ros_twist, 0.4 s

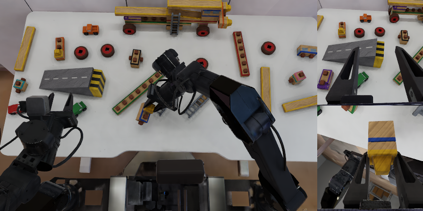R 280 58 97, -21 57 -79, -26 -81 -52, 31. L 253 290 265, 94 -3 -34, 0 -100 8, 48. Camera -1 33 954, 32 0 -95, 0 -100 0

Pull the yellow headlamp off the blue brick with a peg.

right_twist: {linear: {x: 0.000, y: 0.000, z: 0.000}, angular: {x: 0.00, y: 0.00, z: 0.00}}
right_gripper: {position: 0.000}
left_twist: {linear: {x: 0.036, y: -0.090, z: -0.056}, angular: {x: 0.19, y: 0.15, z: -0.08}}
left_gripper: {position: 0.048}
